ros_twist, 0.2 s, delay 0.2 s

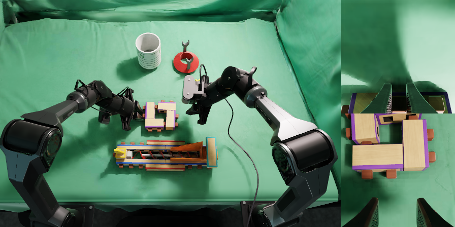R 341 -81 85, 3 47 -88, 99 -11 -2, 32. L 338 90 16, -1 -50 -86, 100 -3 0, 12. Camera 0 0 851, 38 -2 -92, -2 -100 1

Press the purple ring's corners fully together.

right_twist: {linear: {x: 0.001, y: 0.003, z: -0.011}, angular: {x: 0.00, y: -0.01, z: -0.02}}
right_gripper: {position: 0.031}
left_twist: {linear: {x: 0.000, y: 0.000, z: 0.000}, angular: {x: 0.00, y: 0.00, z: 0.00}}
left_gripper: {position: 0.000}
